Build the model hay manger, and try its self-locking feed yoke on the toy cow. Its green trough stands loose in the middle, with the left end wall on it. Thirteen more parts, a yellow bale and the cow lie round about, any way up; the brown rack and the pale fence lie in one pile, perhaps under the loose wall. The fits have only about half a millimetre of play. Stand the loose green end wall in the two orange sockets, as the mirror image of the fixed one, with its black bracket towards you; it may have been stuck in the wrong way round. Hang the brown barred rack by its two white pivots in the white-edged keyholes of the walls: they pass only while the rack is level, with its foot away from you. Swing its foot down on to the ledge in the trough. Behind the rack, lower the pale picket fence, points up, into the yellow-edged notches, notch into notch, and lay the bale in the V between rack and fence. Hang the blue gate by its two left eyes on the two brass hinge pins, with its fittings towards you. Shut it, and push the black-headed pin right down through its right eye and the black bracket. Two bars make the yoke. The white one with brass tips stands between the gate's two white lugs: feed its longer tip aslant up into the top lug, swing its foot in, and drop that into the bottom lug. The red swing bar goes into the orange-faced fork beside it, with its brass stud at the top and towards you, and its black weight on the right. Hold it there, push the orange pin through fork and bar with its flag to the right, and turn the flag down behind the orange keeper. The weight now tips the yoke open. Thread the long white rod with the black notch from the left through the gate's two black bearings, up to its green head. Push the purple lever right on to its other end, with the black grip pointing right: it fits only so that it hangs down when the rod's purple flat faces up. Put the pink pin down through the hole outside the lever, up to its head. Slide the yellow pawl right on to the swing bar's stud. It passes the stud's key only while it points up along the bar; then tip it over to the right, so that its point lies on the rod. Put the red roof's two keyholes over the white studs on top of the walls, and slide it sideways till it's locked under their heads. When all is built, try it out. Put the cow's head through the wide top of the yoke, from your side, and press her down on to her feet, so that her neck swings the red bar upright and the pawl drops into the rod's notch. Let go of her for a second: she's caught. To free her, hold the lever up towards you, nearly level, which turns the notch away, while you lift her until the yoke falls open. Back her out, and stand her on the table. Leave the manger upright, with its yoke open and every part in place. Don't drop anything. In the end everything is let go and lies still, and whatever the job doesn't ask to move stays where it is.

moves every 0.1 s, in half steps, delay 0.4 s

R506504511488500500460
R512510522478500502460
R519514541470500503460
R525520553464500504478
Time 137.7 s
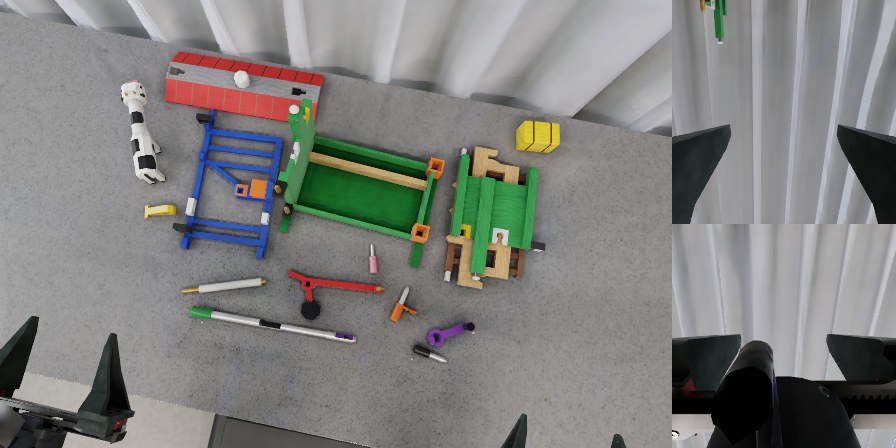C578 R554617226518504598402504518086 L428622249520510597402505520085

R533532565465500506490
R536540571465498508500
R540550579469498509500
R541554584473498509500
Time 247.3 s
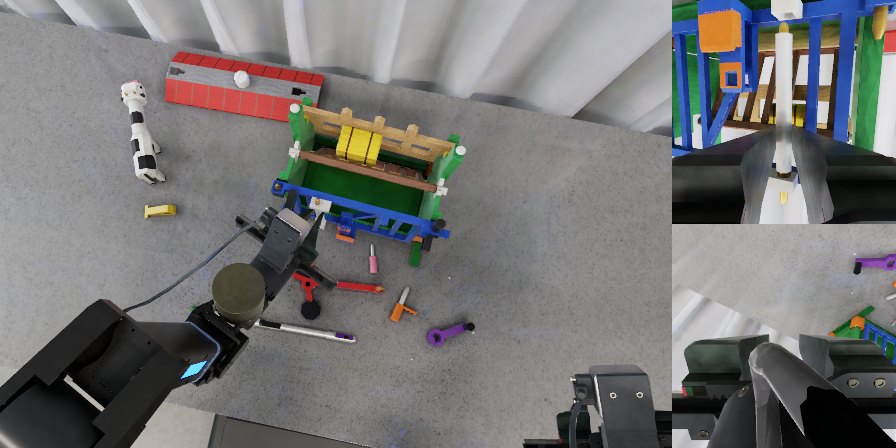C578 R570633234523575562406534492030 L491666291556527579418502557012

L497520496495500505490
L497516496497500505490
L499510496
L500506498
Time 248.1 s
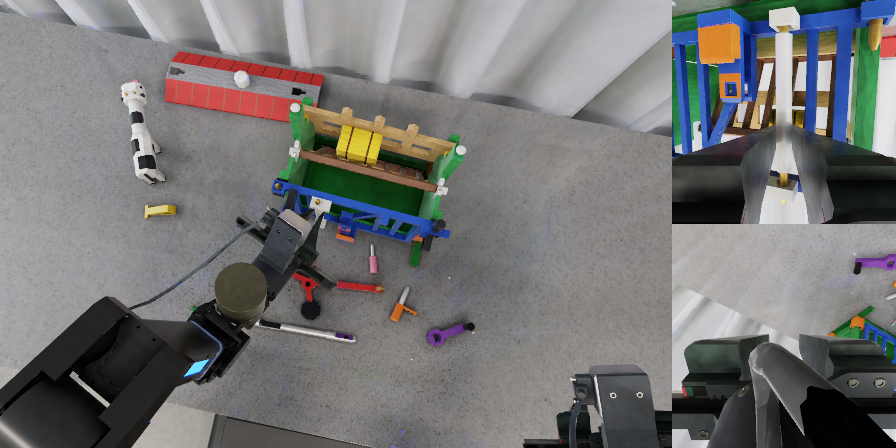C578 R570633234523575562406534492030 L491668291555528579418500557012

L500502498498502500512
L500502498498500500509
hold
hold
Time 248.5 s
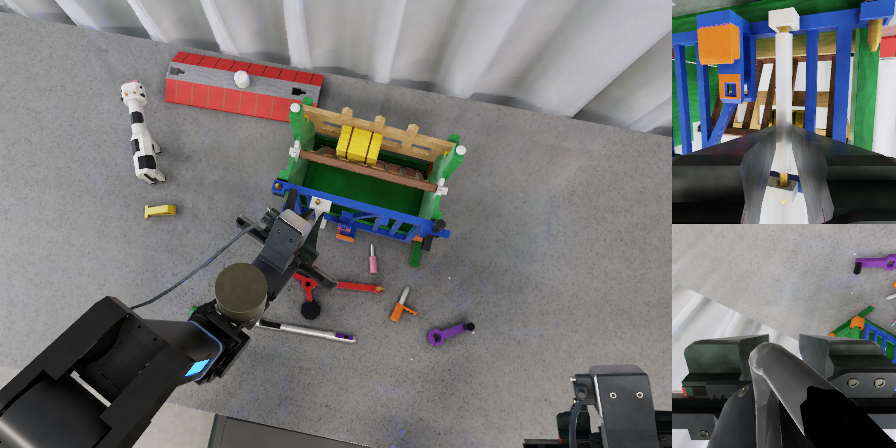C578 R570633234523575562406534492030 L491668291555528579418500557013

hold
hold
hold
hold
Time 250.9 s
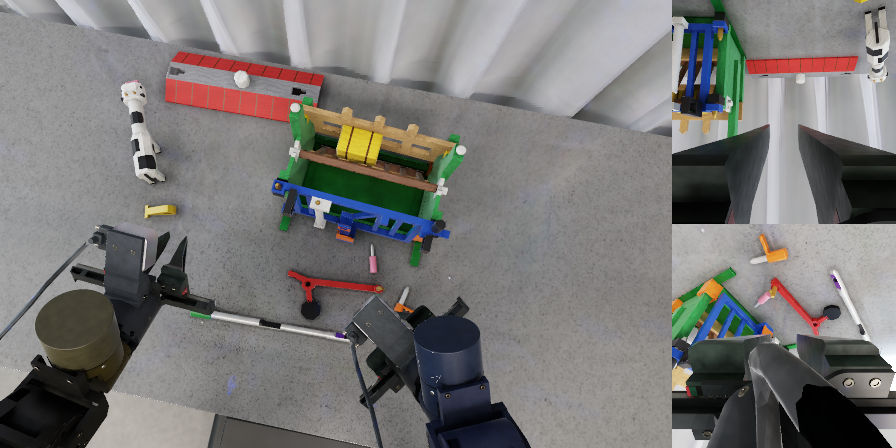C578 R511662253470585544433514427026 L439645276517559579402500520022

R425568527491470506500 L430466443480484499500
R432568518491472506500 L444470447482488499500
R445560509491478506500 L472484466488494500500
R454556502492482503500 L492492487
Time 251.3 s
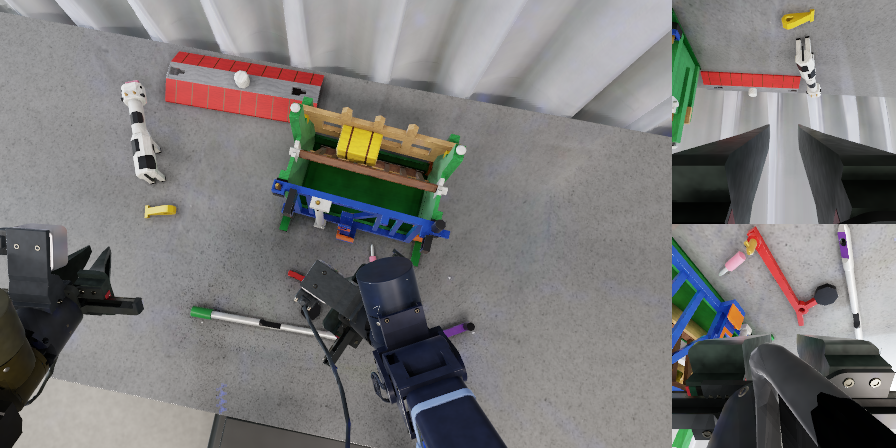C578 R493675265458585532450508414026 L418636267501571570400501501022

R473536494494488501500 L500494500
R488518492496494501500 L501492504
R496508490 L501490504
R501508492 L499490504
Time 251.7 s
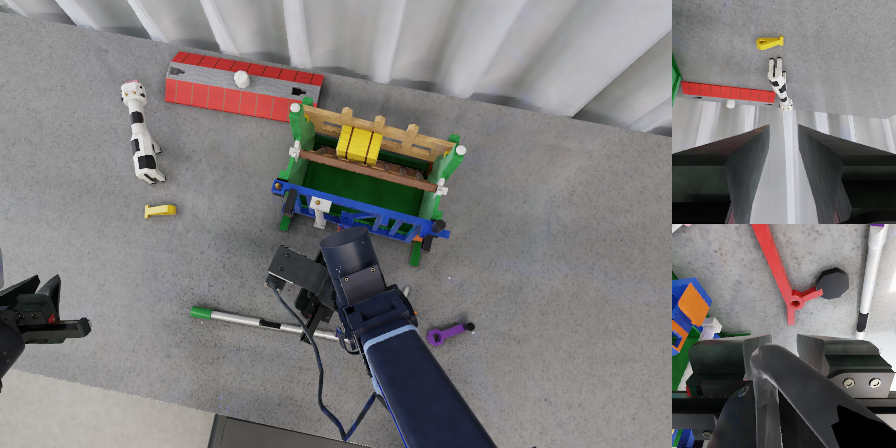C578 R484684269453585524460504409026 L413634261499576565400501496022

R501510492 L499492504
R499508492
R499508494
R499504496
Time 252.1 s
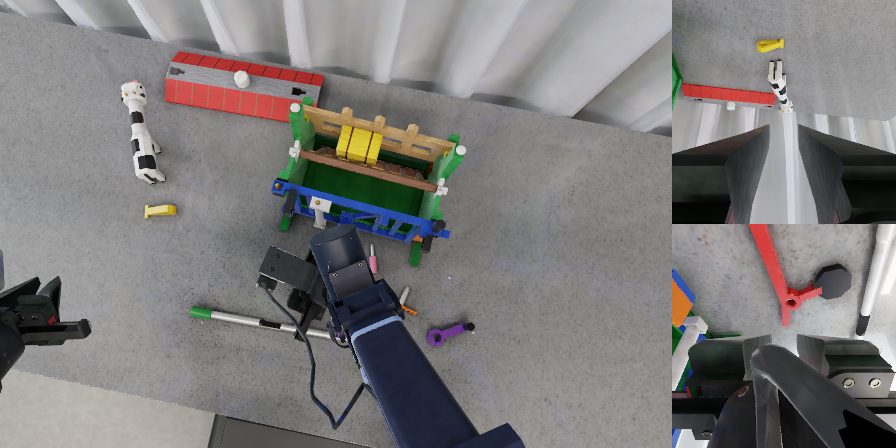C578 R482685268452585523462503408026 L413633261499576565400501497022

hold
hold
hold
R498510500
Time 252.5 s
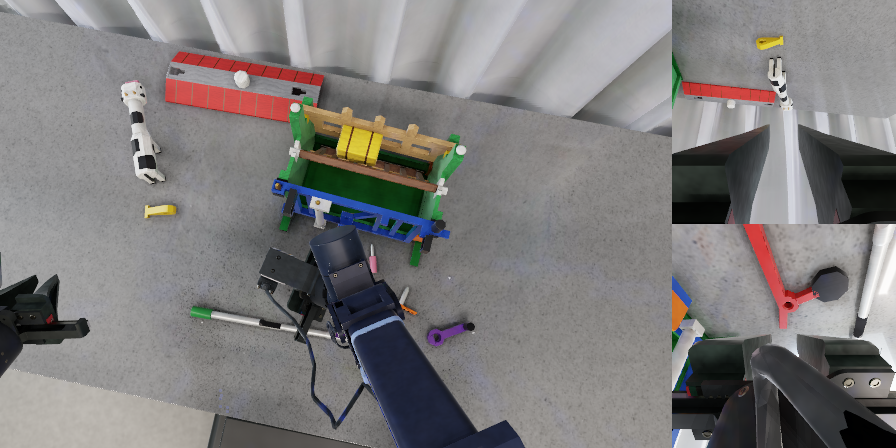C578 R482686267452585522462502407026 L413633261498576565400501497022

R496520501
R494524503
R493522505
R491520508
R491522508
R495516505
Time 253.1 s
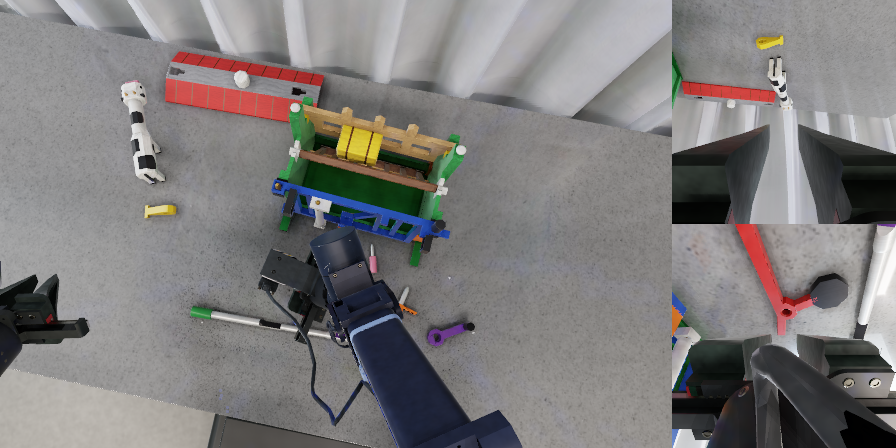C578 R482689267452585521463501407025 L413633261499576565400501497022

R497510505
R499502504
R499500504
hold
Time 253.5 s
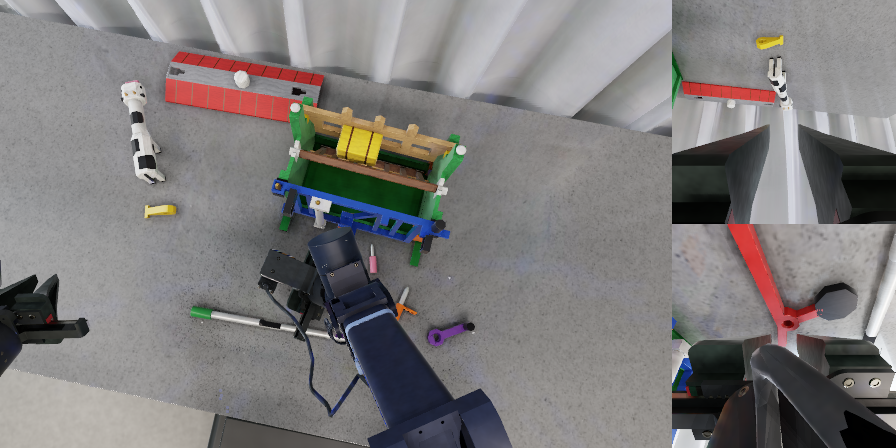C578 R481693268452585521463502407025 L413633261499576565400501497022

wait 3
R500500502500502500475
R500500502500502500475
R500500502500500500489
R502502500500500498492
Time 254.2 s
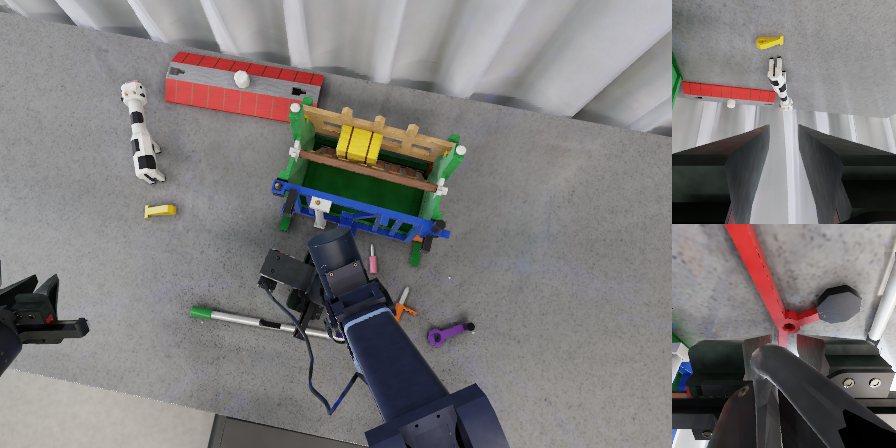C578 R480694268451585521463502407025 L413633261499576565400501497022

R502502498500500498492
R502502500500500500492
R502490500 L526496512496516499511
R502478500 L553490526489530498511
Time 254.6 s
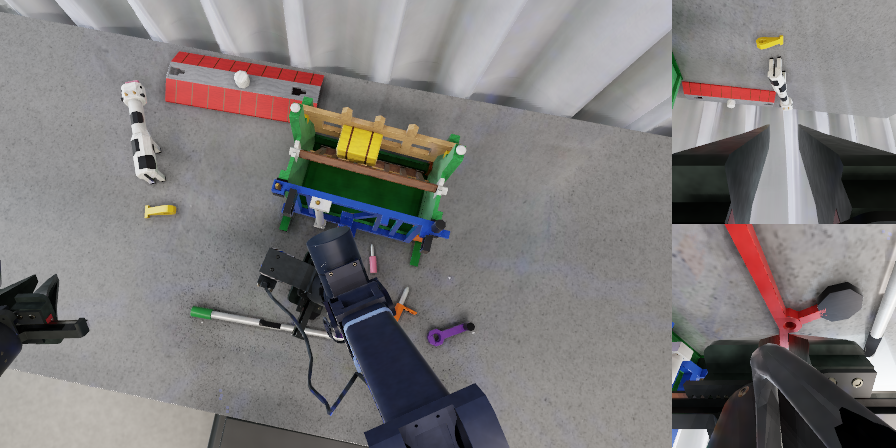C578 R480694269451585521462502407009 L413633261499576565400501497022

R500464498502498498492 L583488535483546495506
R496448503 L599492536481554495500
R492442499512486500492 L609494532479558493500
R493446493518478497492 L611494530479558493500
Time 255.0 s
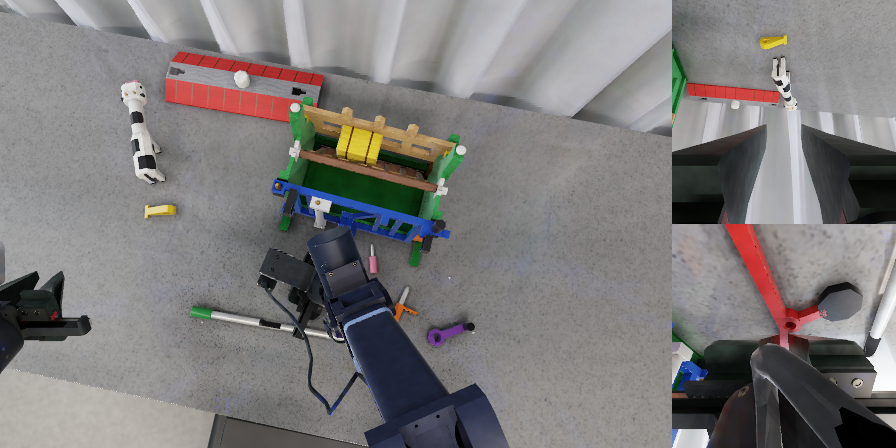C578 R481693268452585521462501408009 L417631264505577563400501505032

R491452485529464493492 L609492530481556493500
R489452482539454489492 L608492528480556491500
R487452482547448488492 L610492528482554491500
R485450484551444487492 L610494526482554489500
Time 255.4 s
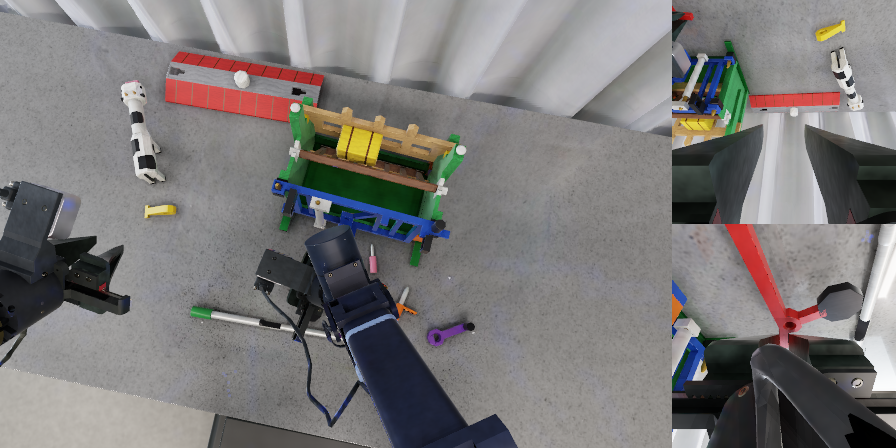C578 R481685267452585522468506406009 L437629273528584547408508539032

R488450490552444485492 L610494524482554487500
R491450493552444485492 L609496522479554485500
R492452503554444483492 L606504513481550485500
R493452507554444481492 L598510504481548483500
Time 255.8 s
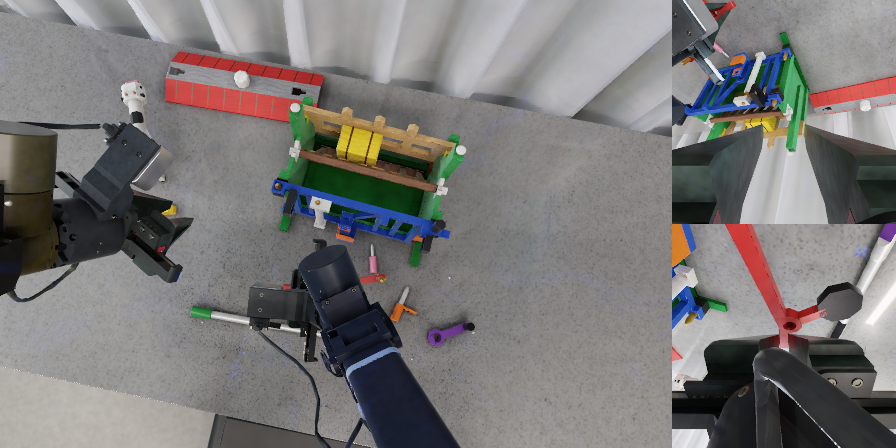C578 R479678261452583527499530405009 L458626282546585526428519566032

R495452517554446481492 L582514494483540485500
R496450525554446481492 L567516489484534487500
R497450533555446479492 L538512485488520492500
R500450536555448477492 L514508486491510497500
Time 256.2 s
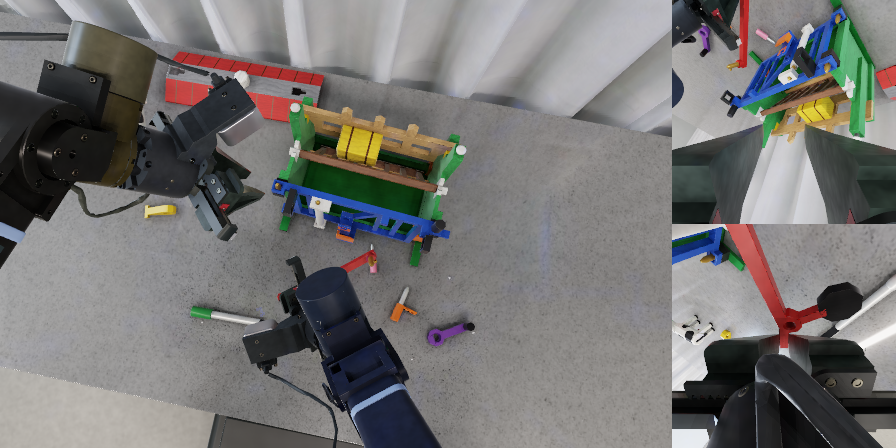C578 R478671260450579535538557427009 L480625288560580500457532584033

R500450538553452477492 L503504491
R500450538549456478492 L503506491
R501456532543462481492 L503510491
R500460526536468484492 L503510493
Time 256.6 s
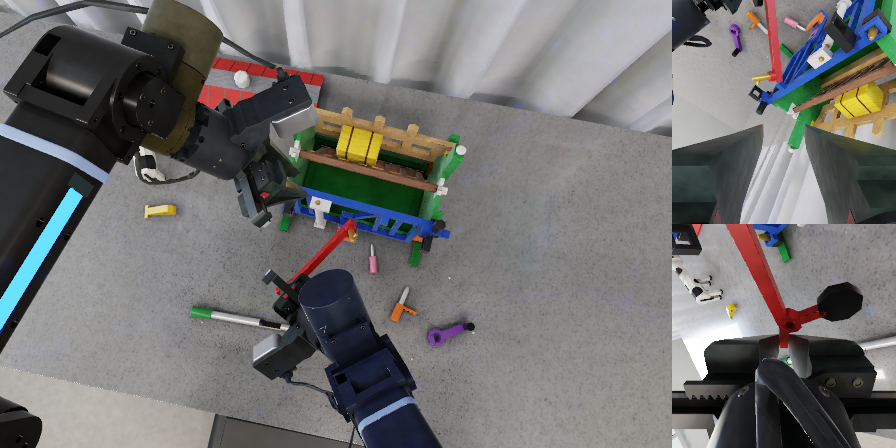C578 R478665263448575541563566459009 L486626288562577490468537587033

R499472516523480490492 L503508493
R495478509512490498492 L501504496
R497484505506496501492
R497484505
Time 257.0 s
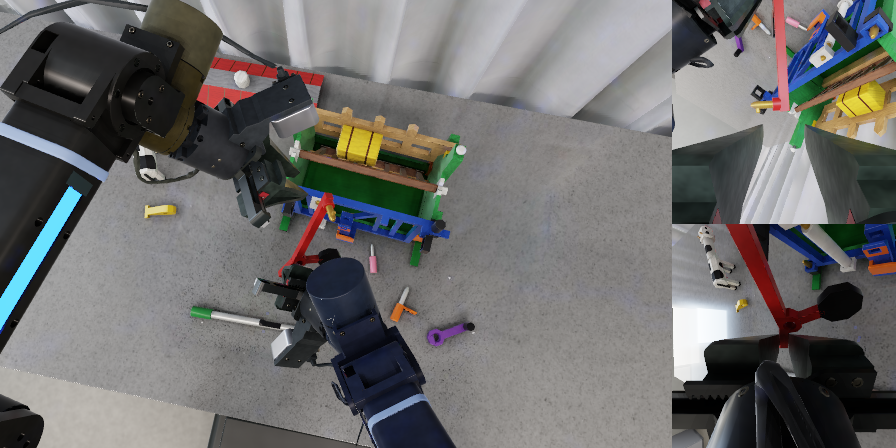C578 R479660268448572546578562492009 L487626287562577489468538587033

R497484505
R497484505
R497488505
R496492503
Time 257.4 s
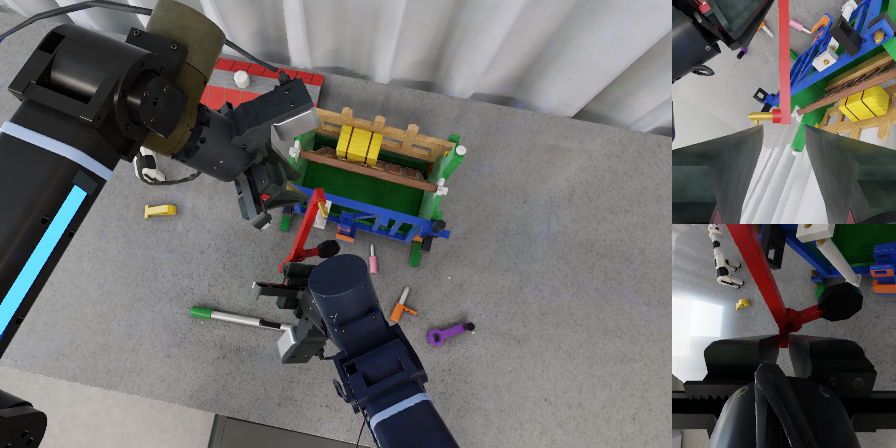C578 R479660269448571547579561497009 L487627287562577487469539587032

R498494502
R498496502
hold
hold
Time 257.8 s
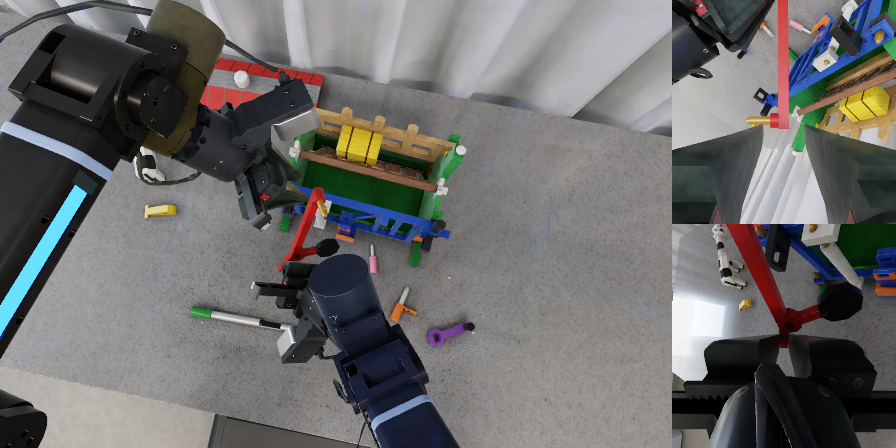C578 R479658269447570548579561498009 L487627287562577487469539586032

hold
hold
L503508495
L507518491
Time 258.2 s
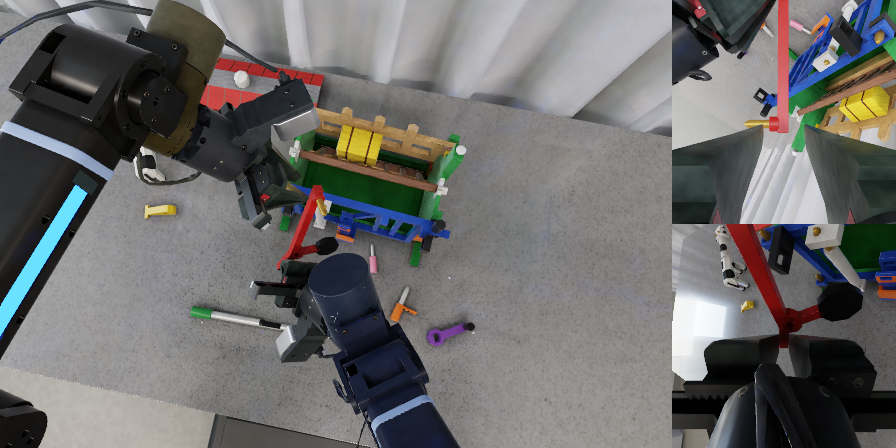C578 R479657270446570548579562498009 L487627287562577487469539586033

L511522492
L512516496
L512516496
L512518496
L508512499
L504506501
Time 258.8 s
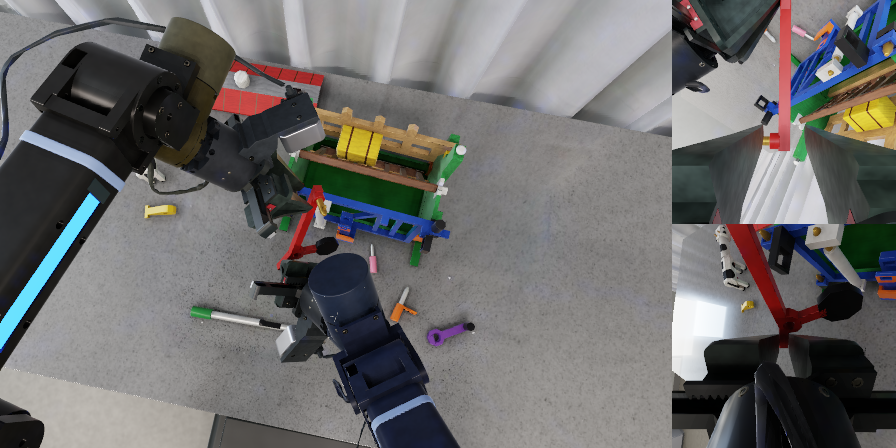C578 R479657270446570548579562498009 L488632285562577486470540586033

hold
L500496502
L500494502
L500496502
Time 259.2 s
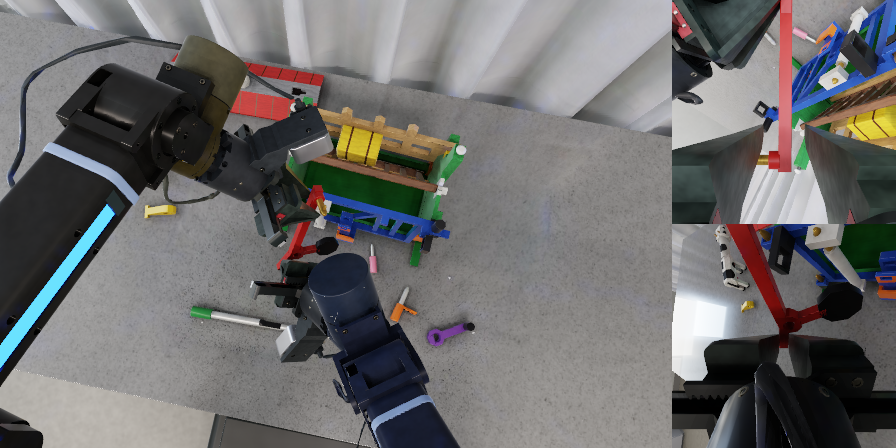C578 R479657270446570548579562498009 L490635284562577486470540586033

L500496502
L498494502
L498496500
hold
hold
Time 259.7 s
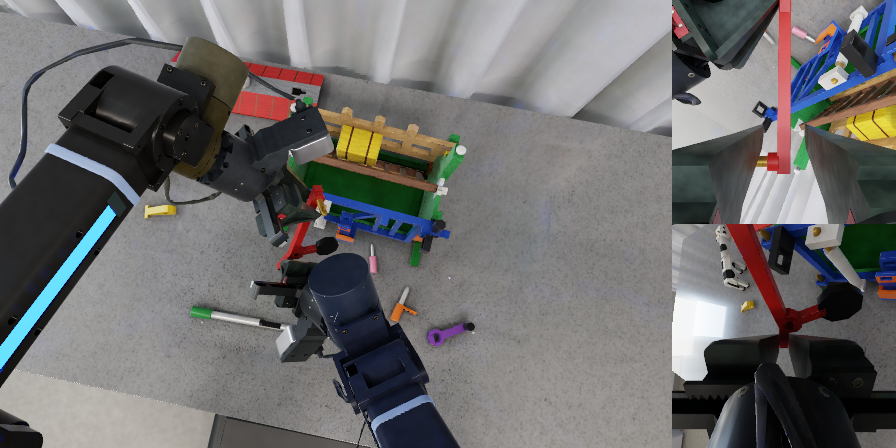C578 R479657270446570548579562498009 L490635284563577486470540586032

hold
hold
hold
L500500500500500498467
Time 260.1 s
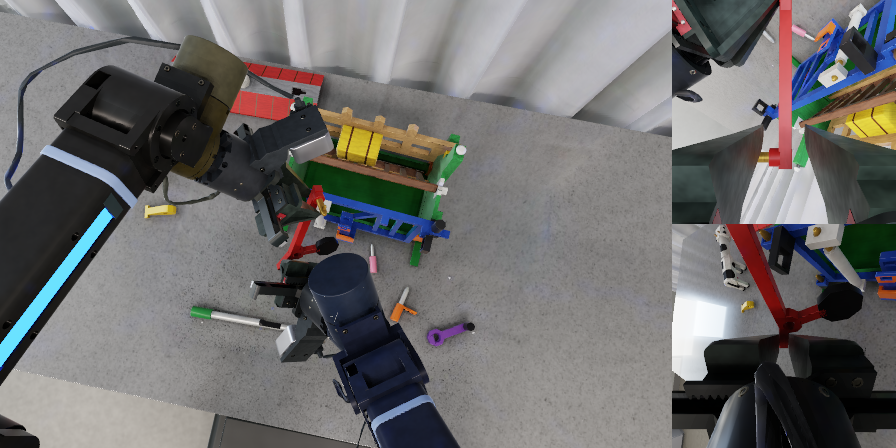C578 R479657270446570548579562498009 L490634284562577487469539586033

L500500500500500498467
L500498500500500498481
L500498500500500498491
L500498500500500498491
L500498500500500498491
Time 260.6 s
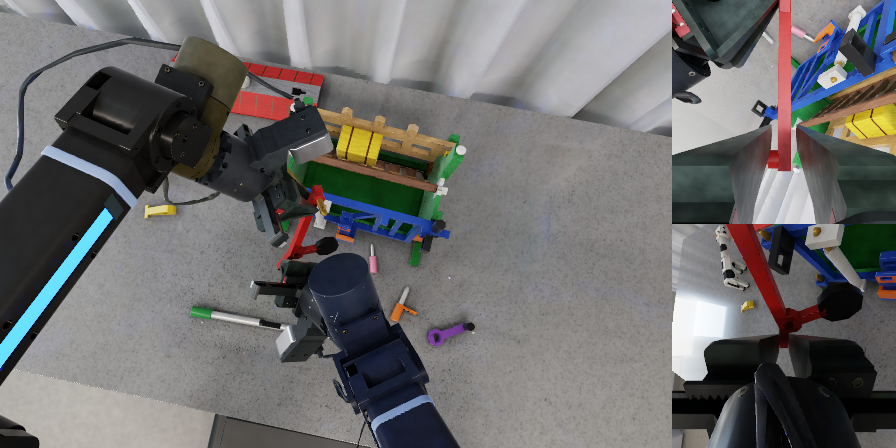C578 R479657270446570548579562498009 L490635284562577487469539586009

R502500500500500500514
R502500500500500500509
R500500498500500500506
R499504496
R502504498 L504498499
R502504498
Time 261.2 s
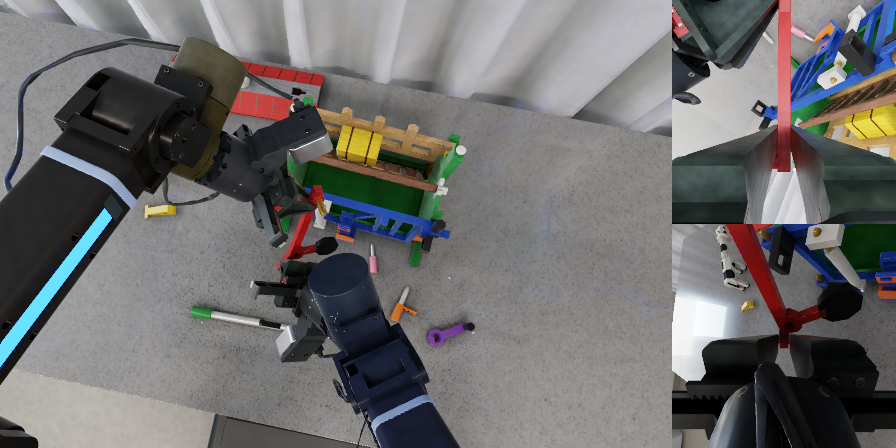C578 R479657270446569548579562499019 L489635284563577488469539586009

hold
hold
hold
hold
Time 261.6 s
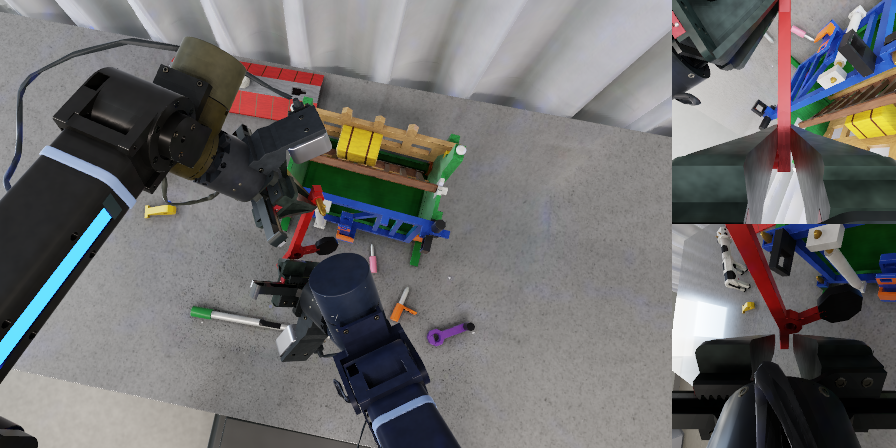C578 R479657270446569548579562499018 L490635284563577487469540586009

R509488494
R518474489
R524478486500502500500
R525490482497504496500
R533512480494508491500
R540522483494512487500
R559546480492520479500
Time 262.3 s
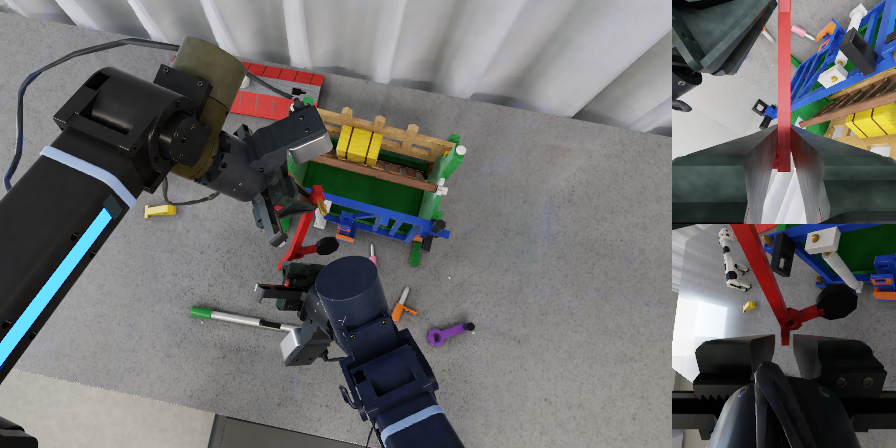C578 R482654268447569549579562498018 L490634284563577487469540586009

R571558476489524471500
R581568472488528467500
R584572472488528465500
R590578469488528464500
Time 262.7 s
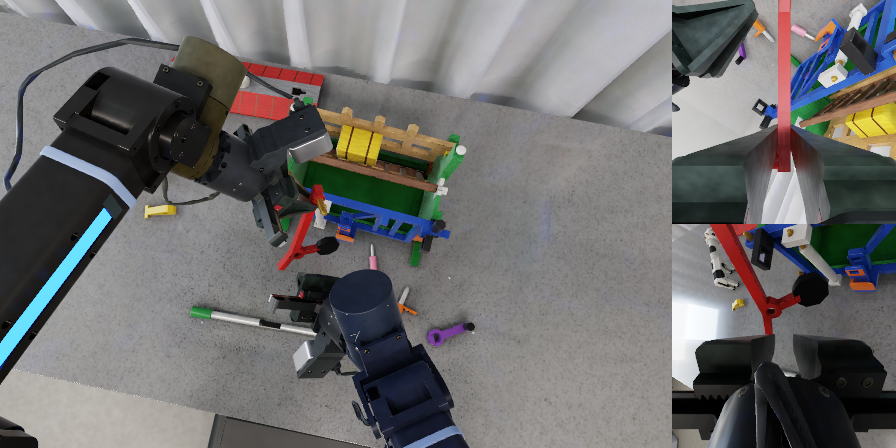C578 R488658264454575549583556492018 L490634284563577487469540586009

R590576469487528462500
R584568470490526463500
R580562470490522465500
R568550472493518471500
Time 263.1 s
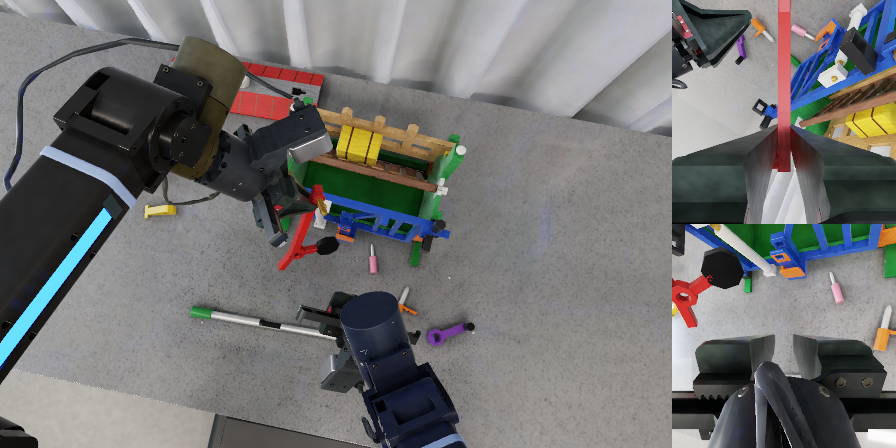C578 R503671258480586548590535475018 L490634284563577487469540586009

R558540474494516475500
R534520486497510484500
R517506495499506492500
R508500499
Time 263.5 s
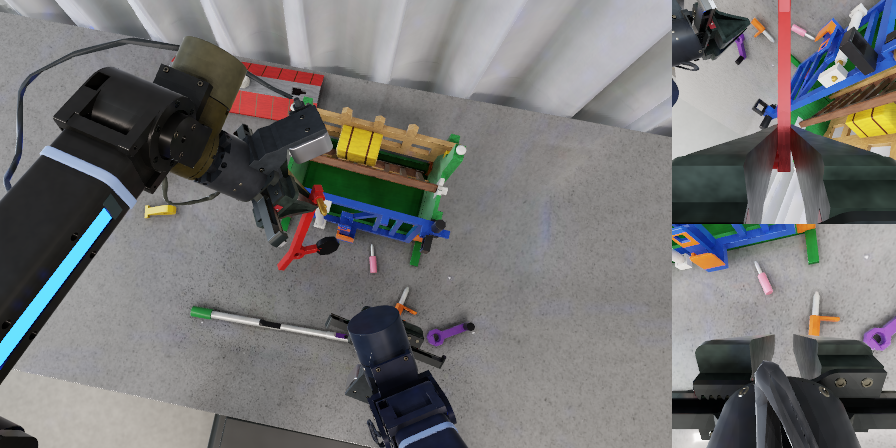C578 R517683252505590543591513462018 L490634284563577487469540586009

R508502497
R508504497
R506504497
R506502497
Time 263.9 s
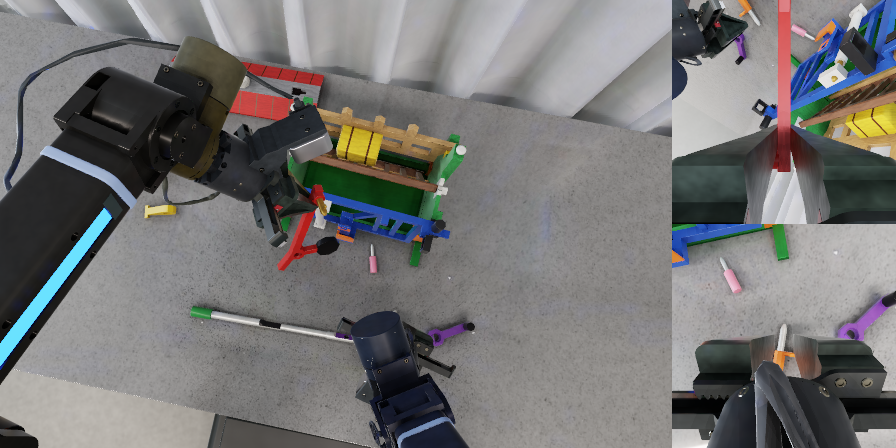C578 R521685251511590542591508459018 L490634284563577487469540586009

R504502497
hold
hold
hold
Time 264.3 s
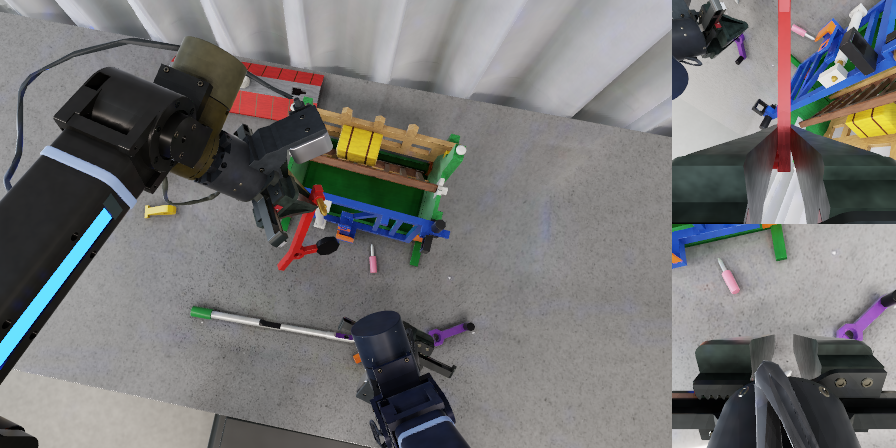C578 R521686250512590541590507458018 L490634284563577487469540586009

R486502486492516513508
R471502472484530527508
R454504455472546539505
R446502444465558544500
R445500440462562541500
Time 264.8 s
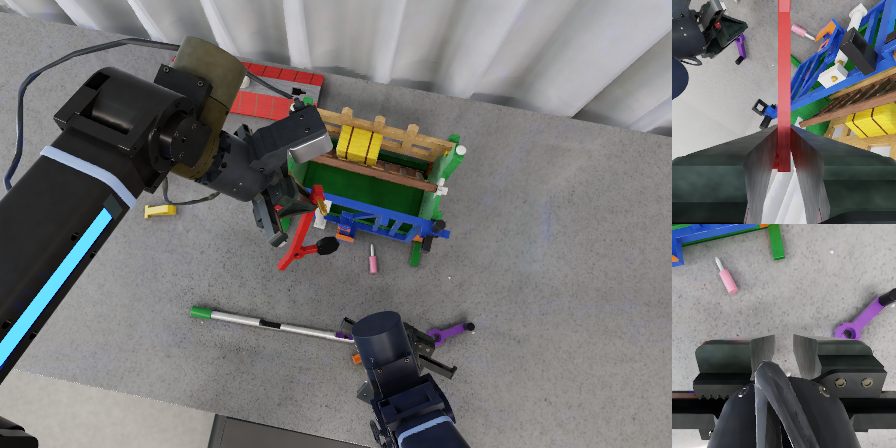C578 R521686250512591540589508454021 L490634284563577487469540586009

R450500442461562535500
R457498450466554526500
R464498457469546521500
R479500471480526512500
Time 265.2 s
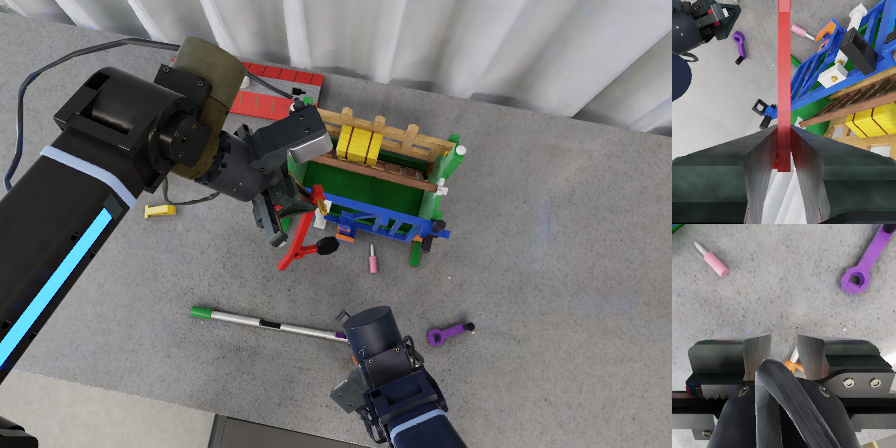C578 R513686242500598520566515426026 L490634284563577487469540586009

R487500484489512506500
R493500493
R493500495
R493500497
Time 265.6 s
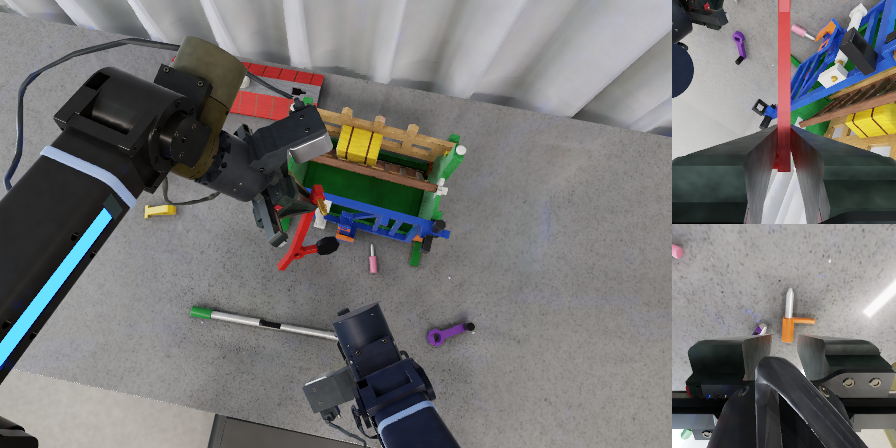C578 R508686235491600504540507409026 L490634284563577487469540586009

R493500497
R493500497
R498500498
hold
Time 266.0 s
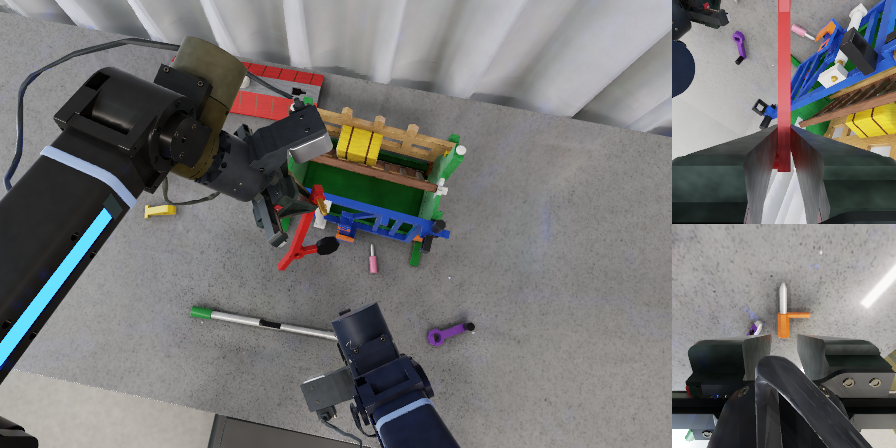C578 R507686235491600503539506408026 L490634284563577487469540586009

hold
hold
R498510500
R498518500
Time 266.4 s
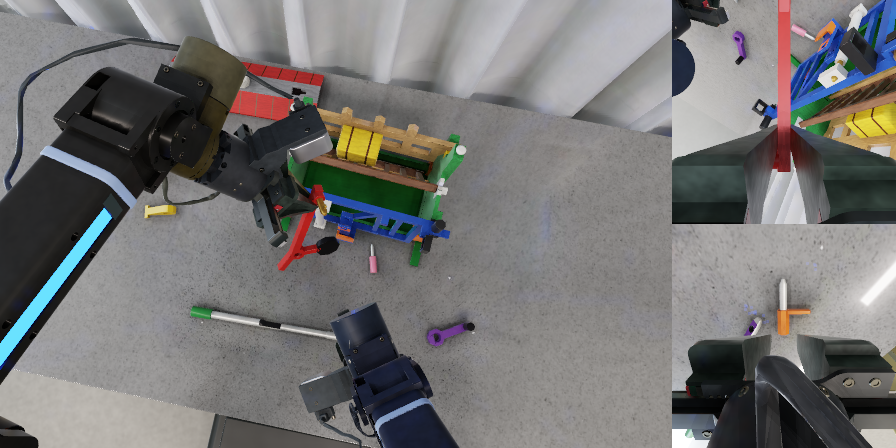C578 R507686235490599502539506408026 L490634284563577487469540586009

R498524502
R497524505
R497524505
R497524507
R497516507
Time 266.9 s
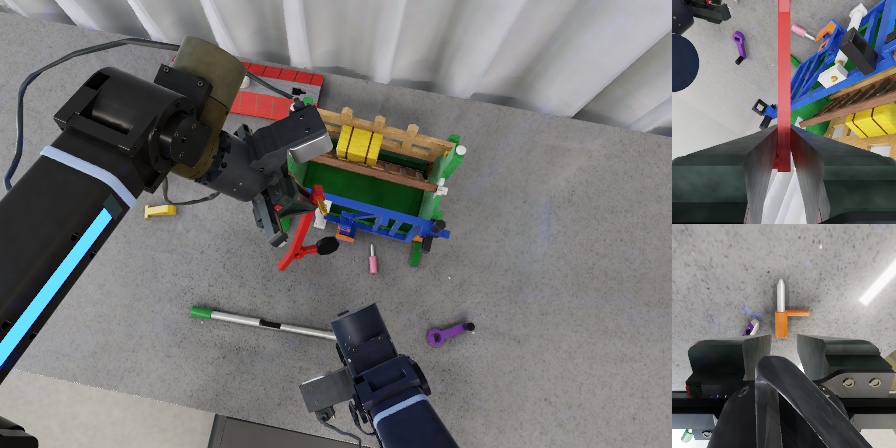C578 R507689234490600502539505408026 L490634284563577487469540586009

R497510505
R499504504
hold
hold
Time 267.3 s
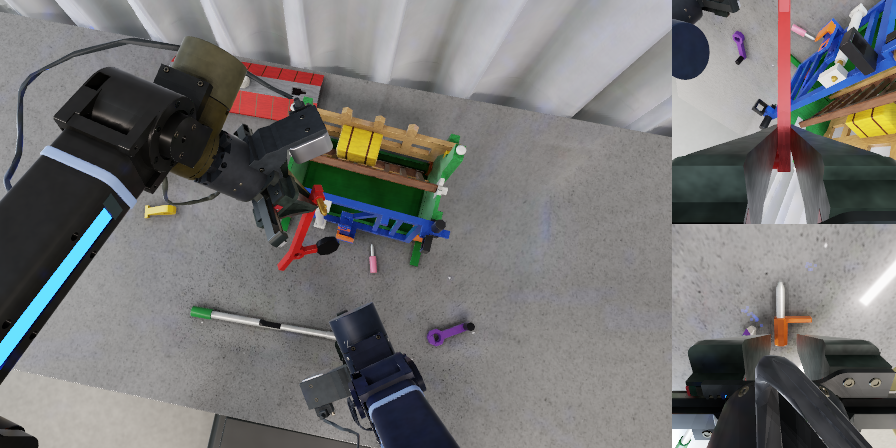C578 R507693234491600502539505408026 L490634284563577487469540586009

hold
R498500502502500502474
R500500500502500500474
R500500500500500500488
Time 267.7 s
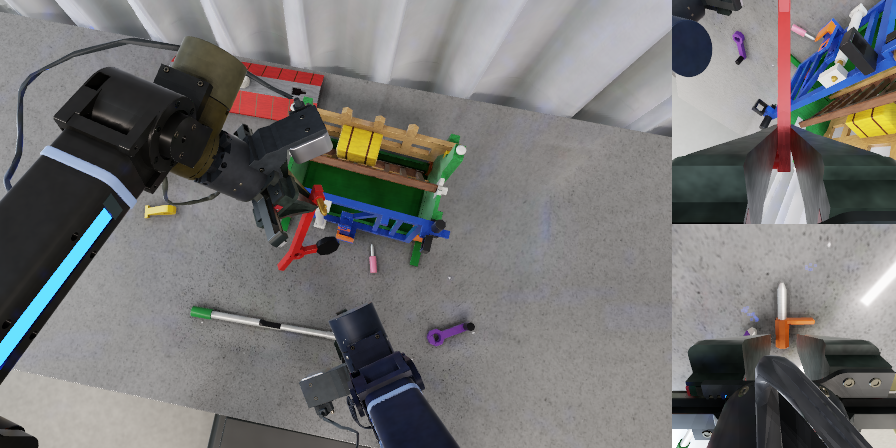C578 R506694235490600502539506408026 L490634284563577487469540586009

R500500500500500500488
R500500500500500500488
hold
R502480502500492500490
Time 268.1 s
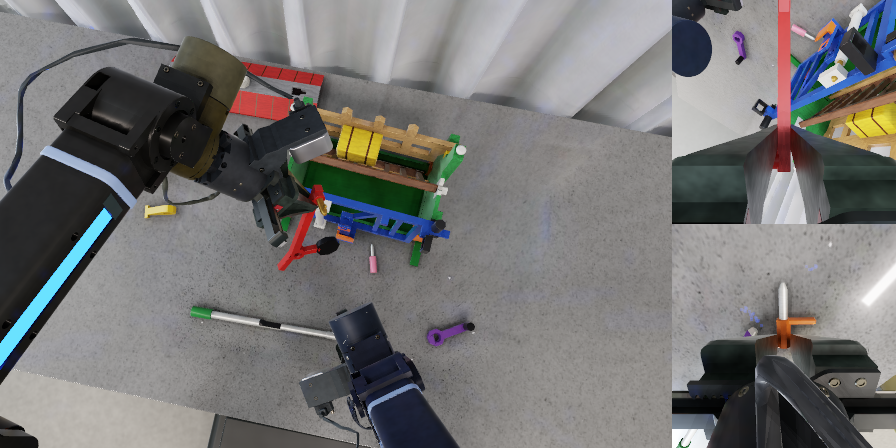C578 R506694235490599503539506408012 L490634284563577487469540586009

R503460504500486500490
R509464507502464498490
R518480509499444496490
R526496510499424494490
R526502512499412496490
R528506509498408498490
R528504509498406498490
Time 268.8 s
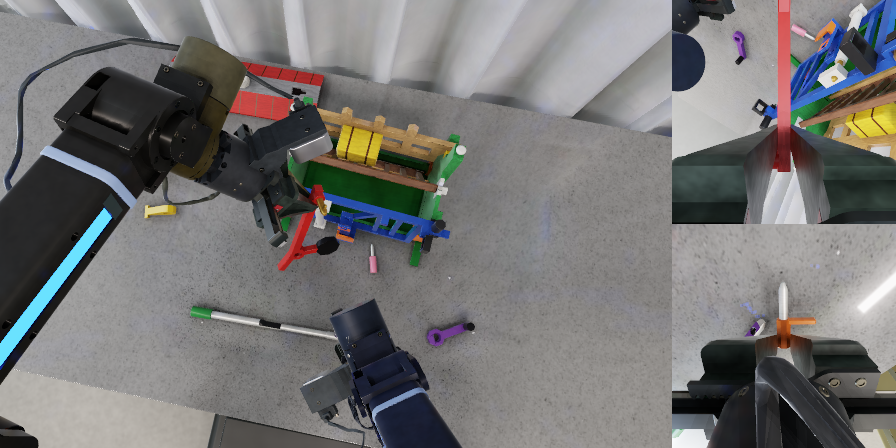C578 R507688236490600501556506417012 L490634284563577487469540586009

R526504508498414500490
R523504504496422501490
R518514499496442501490
R514522498498458500490
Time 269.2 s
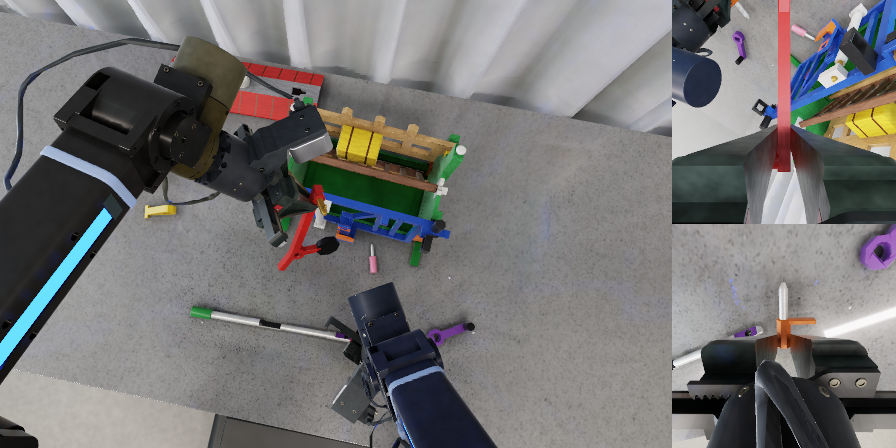C578 R512689240492600497590506457012 L490634284563577487469540586009

R509524494498478498490
R506520499500490498490
R504512499
R504504499
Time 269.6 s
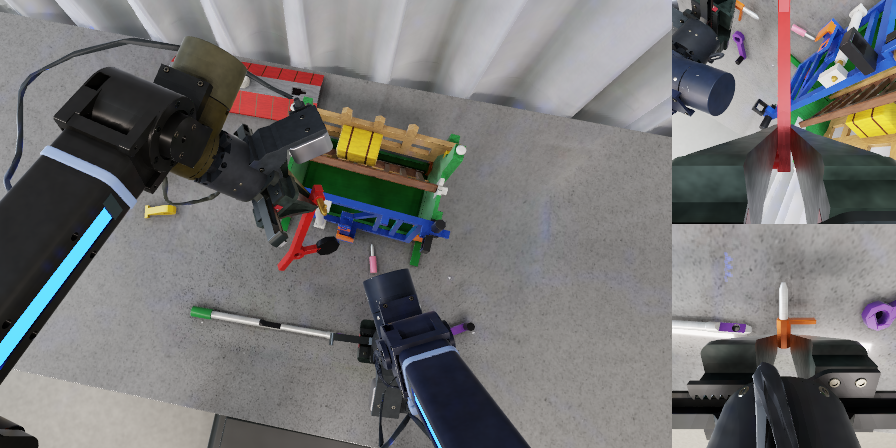C578 R515691240492599492600507494012 L490634284563577487469540586009

R506502499
R506502497
R506502497
R506500497
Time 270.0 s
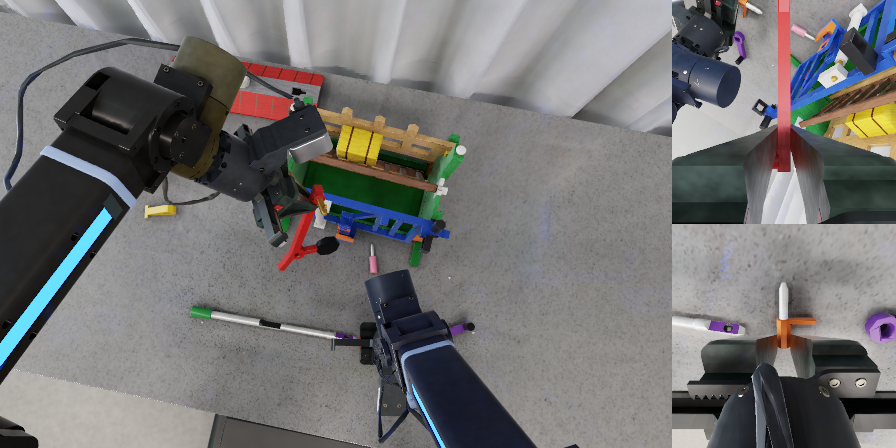C578 R515693241492599492600507497012 L490634284563577487469540586009

R506500497
R504500497
hold
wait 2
R500500500500500500517
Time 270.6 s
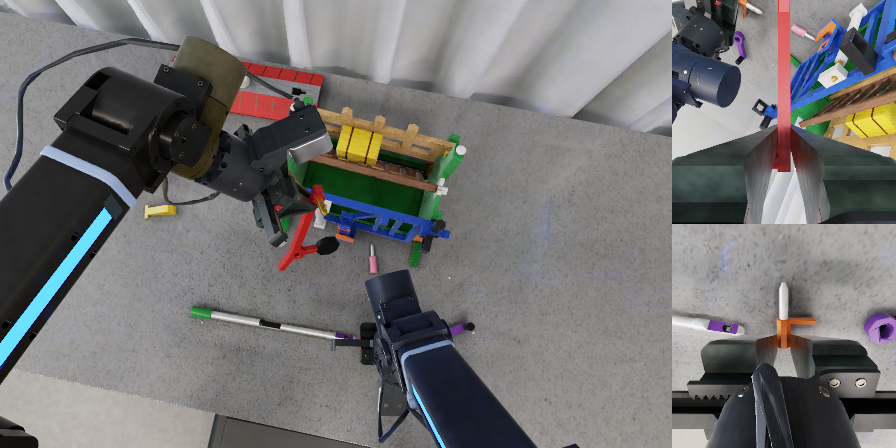C578 R515693240493599492600507498012 L490634284563577487469540586009

R500500500500500500517
R500500500500500500514
hold
hold
hold
